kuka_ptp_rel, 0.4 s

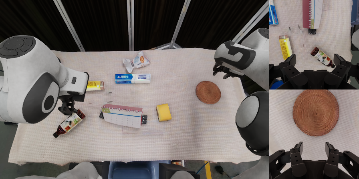R joints -13 28 -7 -109 5 136 131, 594 -460 106, -1 0 -100, 32 95 0, 50. L joints 0 -41 0 -154 0 112 44, 322 247 305, -2 1 -100, -100 0 2, 85. Camera 164 0 860, 37 4 -93, 8 -100 -1

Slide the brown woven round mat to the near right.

R: PTP_REL {A1 -0.02, A2 1.63, A3 0.02, A4 0.18, A5 0.73, A6 1.55, A7 -0.65}
